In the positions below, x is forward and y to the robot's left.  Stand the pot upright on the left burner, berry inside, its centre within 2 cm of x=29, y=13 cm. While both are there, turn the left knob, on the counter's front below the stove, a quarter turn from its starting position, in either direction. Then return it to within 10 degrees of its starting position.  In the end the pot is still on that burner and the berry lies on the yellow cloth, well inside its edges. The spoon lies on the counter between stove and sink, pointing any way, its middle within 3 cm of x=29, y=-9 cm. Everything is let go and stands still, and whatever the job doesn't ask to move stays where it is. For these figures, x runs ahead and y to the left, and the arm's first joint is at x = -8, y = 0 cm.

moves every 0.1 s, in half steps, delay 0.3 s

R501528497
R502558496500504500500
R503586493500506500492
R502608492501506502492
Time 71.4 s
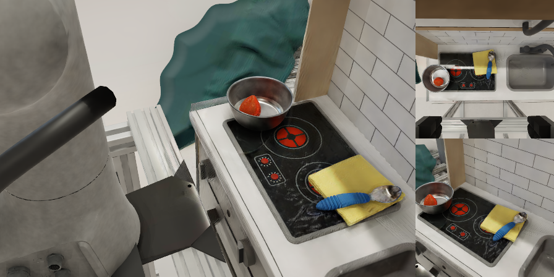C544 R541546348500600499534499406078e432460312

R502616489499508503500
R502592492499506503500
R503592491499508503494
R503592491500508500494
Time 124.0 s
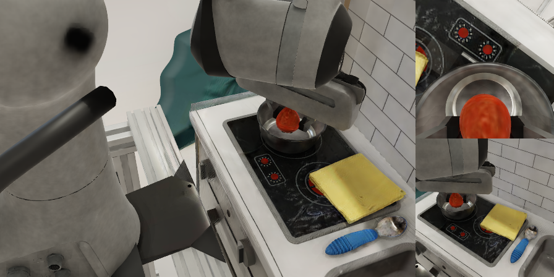C544 R538621382504600508419499559039e510474349

R547502430499496491490
R547508437502496492490
R551518437503496491490
R554530440503496491490
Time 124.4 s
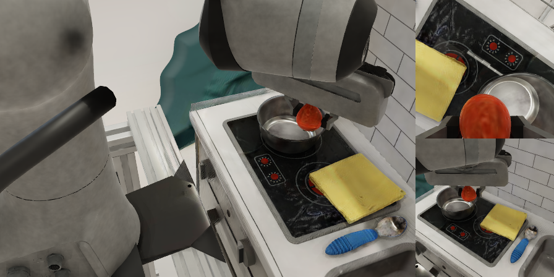C544 R545616371510599507420504559039e507469342

R549534451503496493490
R547546459501494494490
R545552470499494496490
R542554477499494496490
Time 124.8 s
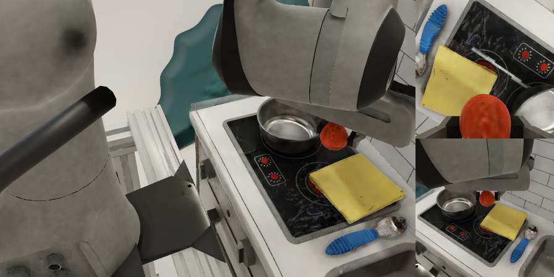C544 R552616361515598510420506560039e510470341

R533556485498494497490
R527554494499494498490
R523550499497494499490
R523544502
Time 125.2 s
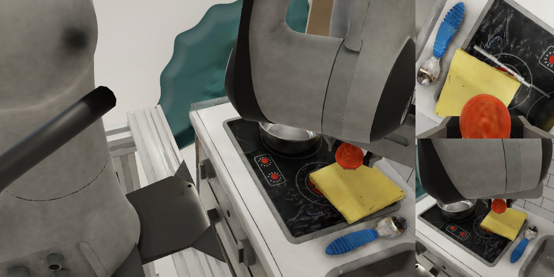C544 R557620356517598511420507560039e515475343

R522540500
R518538502
R514538503
R514538503
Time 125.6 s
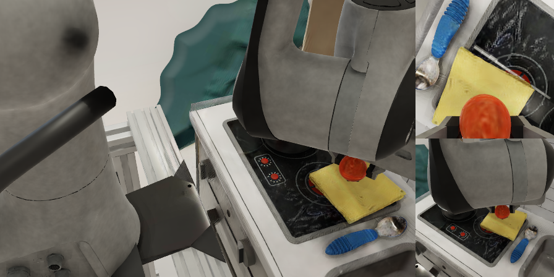C544 R558625355516598510420507559039e519479345

R514532503
R514526503
R514522503
R513518501
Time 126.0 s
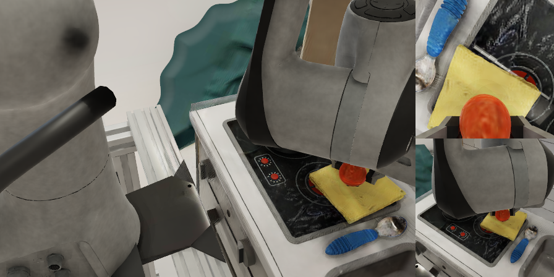C544 R559627355515598511419506559039e521482346

R513516501
R509516503
R507512503
R503508501
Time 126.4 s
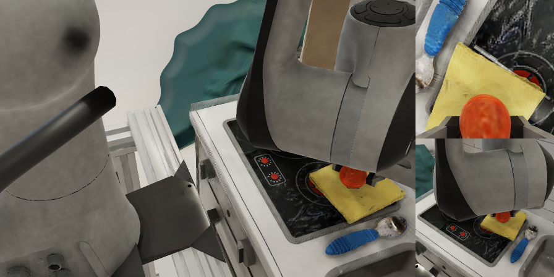C544 R559628355516598510419507559039e522483348

hold
hold
R499496498
R500496500
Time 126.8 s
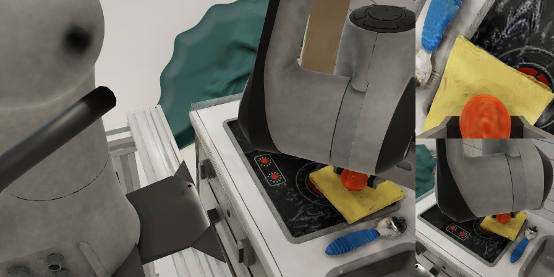C544 R560631356516598510419508558039e522485350

R498496501
R498496501
R498496501
R498496501
R498496501
R498496501
R498496501500500500521
R498496501500500500521
R498496501500500500517
